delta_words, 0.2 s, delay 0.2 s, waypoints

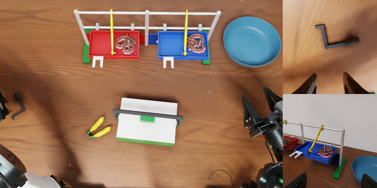R 287 663 228, -36 3 93, 93 -1 36, 59. L -421 806 245, 12 96 27, -40 -20 89, 29. Camera 901, -1 94 33, 100 1 0

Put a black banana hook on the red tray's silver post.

R right 1 down 1 tipaway 0 close 1 L left 11 down 4 near 3 tipnear 4 ccw 6 tipright 1 close 1
